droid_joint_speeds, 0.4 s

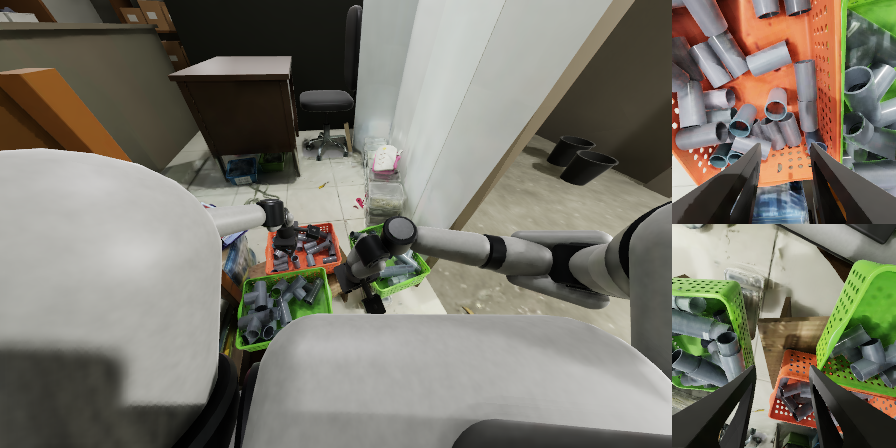R joints -37 40 -70 -129 -66 -37 -87, 321 1 192, 21 -4 -98, -37 92 -12, 45. L joints -45 52 -66 -101 -11 39 -58, 471 219 144, 1 0 -100, -100 -1 -1, 42. Torso joints 200. Base. Camera 64 60 700, 69 -1 -72, 0 -100 1

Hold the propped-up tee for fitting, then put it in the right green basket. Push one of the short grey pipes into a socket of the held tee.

[-0.18, -0.24, -0.26, 0.17, -0.11, 0.11, 0.07, 0.49, 0.08, -0.12, 0.05, 0.20, -0.07, -0.09, 0.00, 0.53, 0.000, 0.000, 0.000, 0.000]
